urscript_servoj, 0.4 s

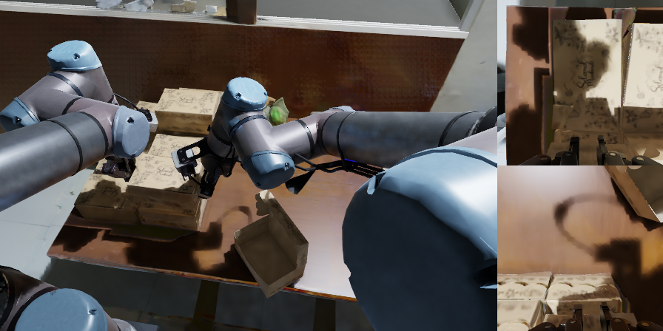R joints 123 -76 112 -137 -72 -56, 363 180 120, -1 36 -93, -100 -1 0, 20. L joints 79 -106 130 -115 -93 78, 361 352 155, 0 -7 -100, 100 2 0, 20. Camera -117 -10 764, 66 11 -74, 15 -99 -1
servoj([2.1388, -1.3291, 1.9537, -2.3846, -1.2639, -0.9769]) # right
rq_move(196) # right
servoj([1.3740, -1.8527, 2.2686, -2.0031, -1.6259, 1.3616]) # left
rq_move(196) # left

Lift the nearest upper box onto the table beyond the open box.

servoj([2.1219, -1.4020, 1.9245, -2.2875, -1.2527, -0.9960]) # right
rq_move(197) # right
servoj([1.3369, -1.9020, 2.1990, -1.8888, -1.6322, 1.3266]) # left
rq_move(198) # left
